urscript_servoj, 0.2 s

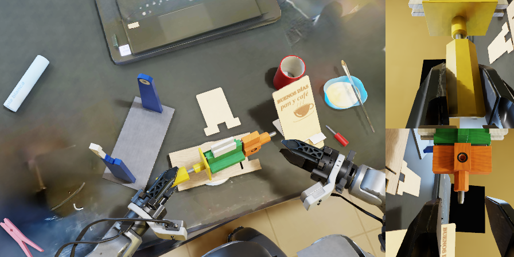R joints 23 -31 -40 -5 -37 -68 13, 197 -229 162, 84 52 -17, 18 4 98, 41. L joints -32 57 -49 -15 33 -18 8, 260 -17 151, 40 -92 -6, -17 -1 -99, 26. Camera 96 35 979, 26 -15 -95, -49 -87 0
servoj([0.4052, -0.5384, -0.7053, -0.0896, -0.6507, -1.1953, 0.2321]) # right
rq_move(123) # right
servoj([-0.5639, 0.9952, -0.8532, -0.2547, 0.5838, -0.3197, 0.1367]) # left
rq_move(172) # left

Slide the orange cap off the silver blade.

servoj([0.3561, -0.5198, -0.6520, -0.1194, -0.6476, -1.1352, 0.2622]) # right
rq_move(121) # right
servoj([-0.5641, 0.9950, -0.8506, -0.2537, 0.5847, -0.3192, 0.1390]) # left
rq_move(255) # left
